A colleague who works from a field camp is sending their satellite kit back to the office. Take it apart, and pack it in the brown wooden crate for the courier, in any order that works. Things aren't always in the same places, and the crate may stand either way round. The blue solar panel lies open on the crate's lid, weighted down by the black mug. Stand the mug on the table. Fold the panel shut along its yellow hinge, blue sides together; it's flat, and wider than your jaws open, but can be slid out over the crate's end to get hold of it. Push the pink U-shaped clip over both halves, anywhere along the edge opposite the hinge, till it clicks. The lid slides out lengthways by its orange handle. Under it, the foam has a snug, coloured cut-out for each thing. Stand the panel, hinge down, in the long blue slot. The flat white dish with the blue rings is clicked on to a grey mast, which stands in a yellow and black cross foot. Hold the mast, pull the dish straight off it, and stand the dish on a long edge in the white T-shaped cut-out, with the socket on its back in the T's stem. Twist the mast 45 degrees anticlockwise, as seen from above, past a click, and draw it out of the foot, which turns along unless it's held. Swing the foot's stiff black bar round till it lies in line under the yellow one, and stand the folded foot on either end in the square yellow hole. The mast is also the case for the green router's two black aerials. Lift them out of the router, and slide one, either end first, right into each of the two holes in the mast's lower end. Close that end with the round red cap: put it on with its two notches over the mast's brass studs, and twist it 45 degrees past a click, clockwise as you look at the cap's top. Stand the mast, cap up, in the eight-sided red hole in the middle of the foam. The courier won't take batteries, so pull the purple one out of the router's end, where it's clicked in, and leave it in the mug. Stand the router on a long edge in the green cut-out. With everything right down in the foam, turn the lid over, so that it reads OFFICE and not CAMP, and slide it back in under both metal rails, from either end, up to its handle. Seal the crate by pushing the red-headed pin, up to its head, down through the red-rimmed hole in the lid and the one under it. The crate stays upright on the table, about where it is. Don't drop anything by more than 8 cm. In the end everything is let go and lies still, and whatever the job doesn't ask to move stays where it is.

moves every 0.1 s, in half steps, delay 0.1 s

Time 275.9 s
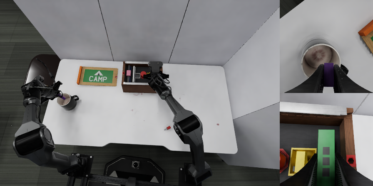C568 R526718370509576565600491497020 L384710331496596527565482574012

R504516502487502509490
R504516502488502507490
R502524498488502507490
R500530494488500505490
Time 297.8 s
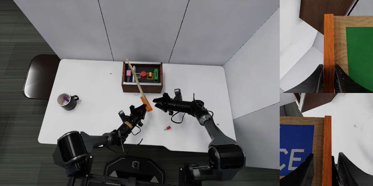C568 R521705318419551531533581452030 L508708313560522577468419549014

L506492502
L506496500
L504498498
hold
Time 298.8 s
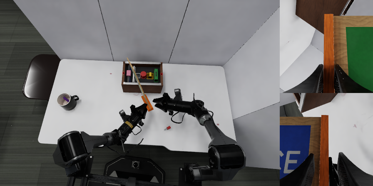C568 R520705318419551530533581452030 L509707313561520577467418547014

R469518514
R467520520
R468518524
R468518524
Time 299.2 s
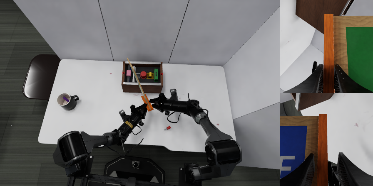C568 R514709319418550529533581452030 L509707313561520577467418547014

R479512520
R493506515
R501500510
R503498510
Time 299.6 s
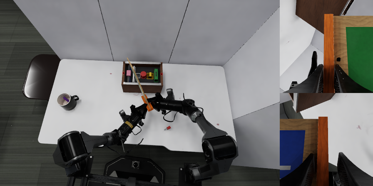C568 R512710320419550529533581451030 L509707313561520577467418547014

R503500510
R503500508
R500500506504500498469
R500500504502500500469
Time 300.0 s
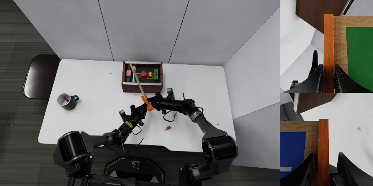C568 R512710321419551530533581452023 L509707313561520577467418547014

R500500502502500500485
R500500500500500500487
R500502500500500500487
R500500500500500500487
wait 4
L500500502500500498514
L500500502500500498514
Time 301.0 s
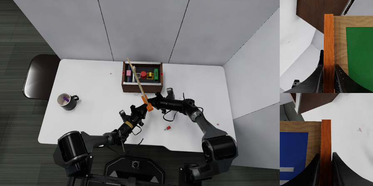C568 R512710321419550530533582453014 L509707313561520577468418547015

L500500502500500498510
R500496498 L498506500
R500496498 L498508500
R500496498 L498508500
R500496498 L489506489
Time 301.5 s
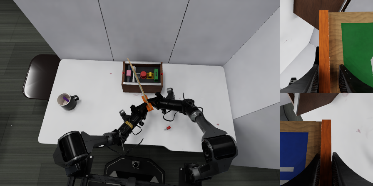C568 R512711321420551531534581452014 L509706313562518577467418546026

R498496498 L480502477496500502500
R498496498 L469500464
R500496498 L465498457
R546474519523496486490 L460496453
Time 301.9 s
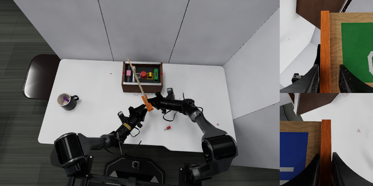C568 R512711321420551531534581452014 L507705310562519576467418547026

R591452539546492471490 L458494451
R627442561559490457490 L469498466
R642442570562490449490 L483502483
R644456572556490444490 L492504495
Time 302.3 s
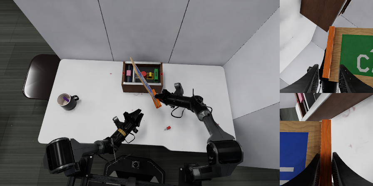C568 R526705328427555539548583473014 L501704303562519576467419547026

R646466573550492438490 L496504496
R648474577543496437490 L496504496
R653480583539498437490 L496504496
R655492589534502439490 L496504496
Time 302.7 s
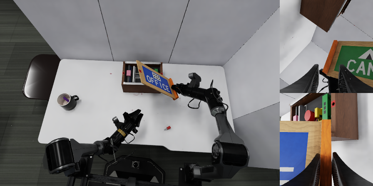C568 R549698340443564552574567499014 L501704303562519576467418547026

R657500591530504440490 L498502498
R659502592528506440490
R659502594526506440490
R659504592524506442490
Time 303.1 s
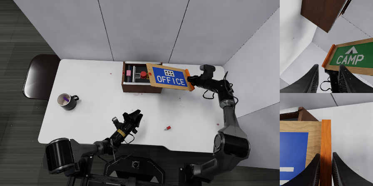C568 R573698353464570561592539510014 L501704303562519576467418547026

R659506590522506444490
R642510578518508450490
R625512569517508457490
R590516555515506465490
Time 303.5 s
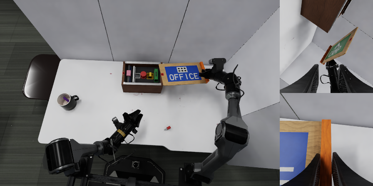C568 R595702366484572568599510513014 L501704303562519576467418547026

R568516545514506471490
R532520532511506483490
R508520521509506489490
R503508516508506495490
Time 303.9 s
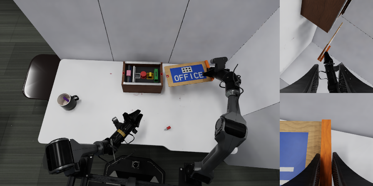C568 R604707371494571570599496513014 L501704303562519576467418547026

R501502512508506497490
R505494512506506500490
R507490512506506500490
R507490512506506500490
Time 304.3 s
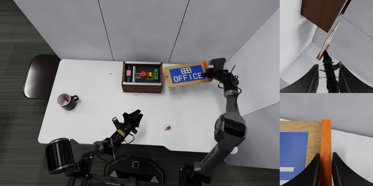C568 R603709372494571570599494514014 L501704303562519576467418547026

R507488512508506499490
R507490510506506500490
R505492508504504500490
R500496504
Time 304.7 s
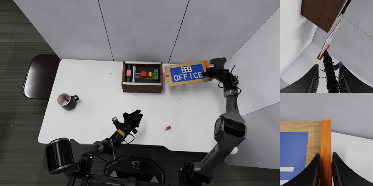C568 R604708373496569572599494511014 L501704303562519576467418547026

hold
hold
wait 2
R496508500
R492516501
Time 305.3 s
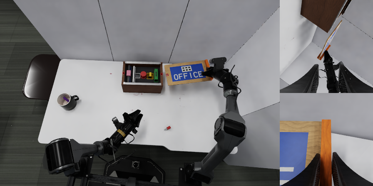C568 R604708373496569572599494511014 L501704303562519576467418547026

R486522499500502500490
R484530497
R482532495
R482530497
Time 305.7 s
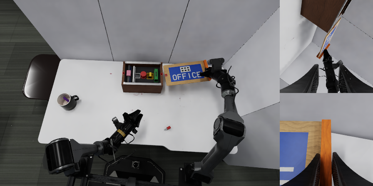C568 R602711374498568573599493510014 L501704303562519576467418547026

R488522499
R492514499
R494512502
R495512508
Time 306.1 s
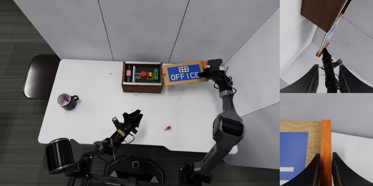C568 R601712374498568573599494509014 L501704303562519576467418547026

R491512517500498500490
R492510521
R492508521
R492508523
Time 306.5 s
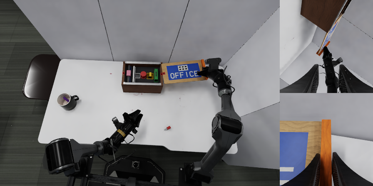C568 R600712377497567574599494509014 L501704303562519576467418547026

R488508503498504500490
R483514485498512502490
R478516474498516504490
R474510472500516502490
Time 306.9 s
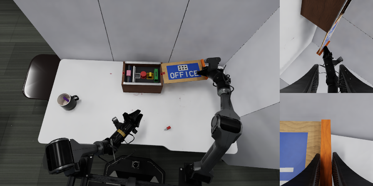C568 R600713376500568573600494506014 L501704303562519576467418547026

R470506474502514502490
R466506474502512502490
R460508481502508504490
R455506487
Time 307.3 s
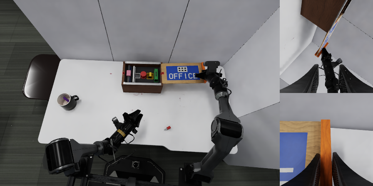C568 R599713371506568573600494497014 L501704303562519576467418547026

R449504494500500504490
R452502496
R466498497
R486496497
